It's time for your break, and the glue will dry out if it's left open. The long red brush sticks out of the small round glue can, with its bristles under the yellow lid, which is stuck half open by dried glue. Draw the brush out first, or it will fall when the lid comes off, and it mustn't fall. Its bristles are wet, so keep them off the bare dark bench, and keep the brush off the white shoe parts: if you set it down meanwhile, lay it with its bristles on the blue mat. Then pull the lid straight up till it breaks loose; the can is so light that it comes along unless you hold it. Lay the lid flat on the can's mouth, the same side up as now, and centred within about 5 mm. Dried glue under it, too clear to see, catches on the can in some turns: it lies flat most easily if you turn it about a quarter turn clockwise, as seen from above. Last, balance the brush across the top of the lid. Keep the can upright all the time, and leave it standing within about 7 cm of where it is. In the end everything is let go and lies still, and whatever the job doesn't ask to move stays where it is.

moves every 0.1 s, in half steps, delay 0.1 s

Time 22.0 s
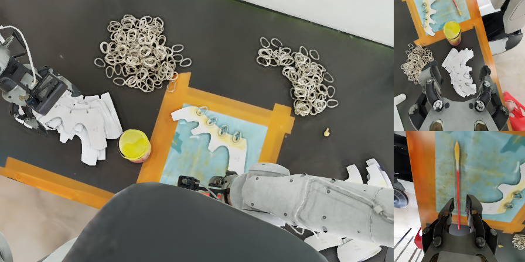C579 R513754263469595504513500599027e589641242 L433717303561572466449502414090e366630265

L465484515490478491500
L474494505494486496500
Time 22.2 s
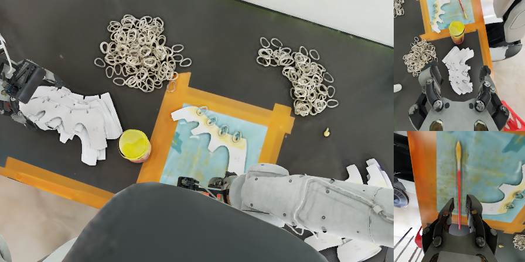C579 R513754263469595504513500599027e589641243 L429715305566569469456501410090e364631262

L491498499497494497500
hold
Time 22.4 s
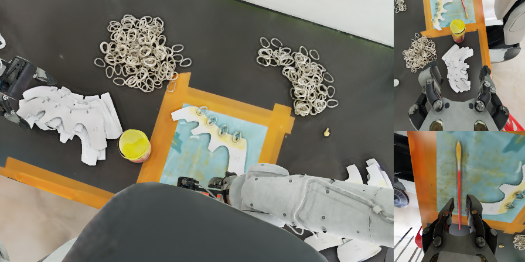C579 R513754262469595504513500599027e589642243 L427715305567568470459500409090e364630261

L506498500
L506498500
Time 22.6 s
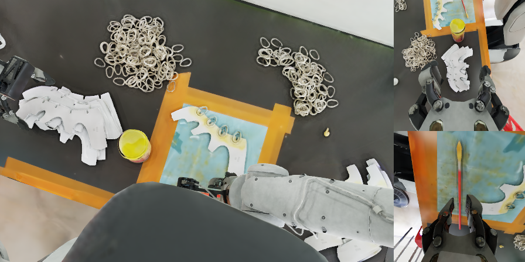C579 R513755262469595504513501599027e589642243 L427715305567568470459500409090e364630261

L506498500
L504498501
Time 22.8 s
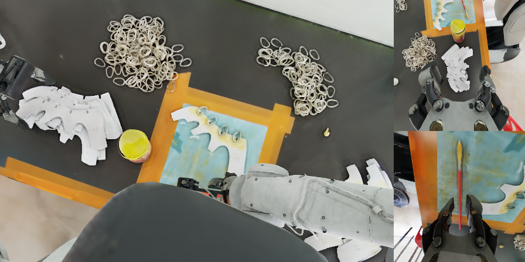C579 R513755262469595503513501599027e589642243 L427715305567568470459500409090e364630261

L504498501
hold
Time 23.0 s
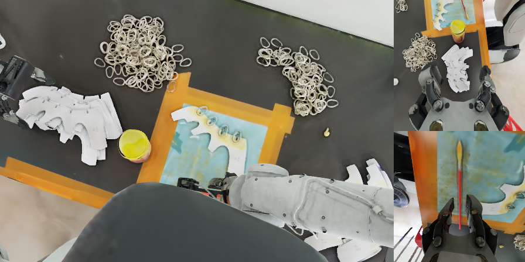C579 R513755262469595503513501599027e589642243 L427715305567567470459500409090e364630261

hold
hold
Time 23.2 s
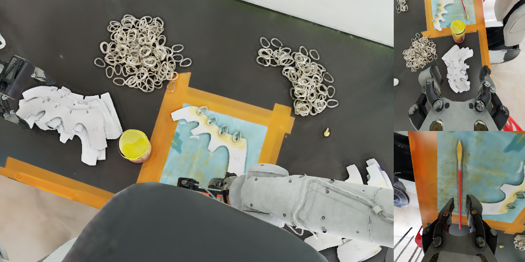C579 R513755262469595503513501599027e589642243 L428715305568567470459500409090e364630261

R500506500
R500512500
R501514502
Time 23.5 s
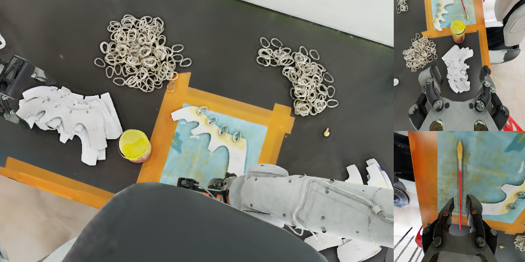C579 R513756262469595503513501599027e589642243 L428715305568567470459500409090e364630261

R501514502
R500514500
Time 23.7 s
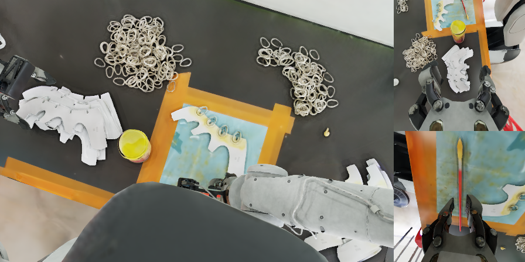C579 R513757262469595503513501599027e589643243 L428715305568567470459500409090e364630261

R500512500
R500510500
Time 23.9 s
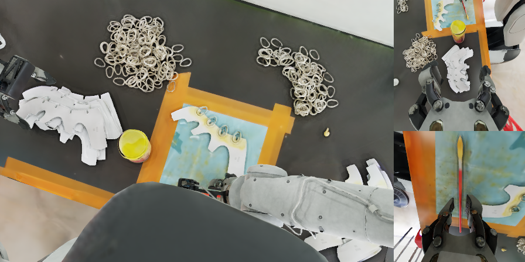C579 R513758262469595503513501599027e588644243 L428715305568567470459500409090e364630261

R501508502
R501508502
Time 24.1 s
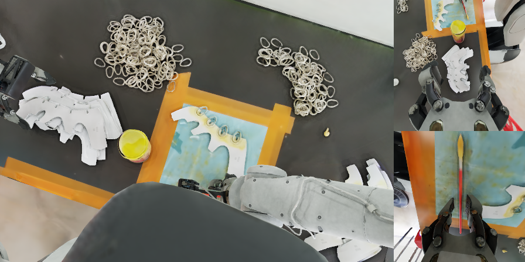C579 R513759262469595503513501599027e588644243 L428715305568567470459500409090e364630261

R499508504
R499508503
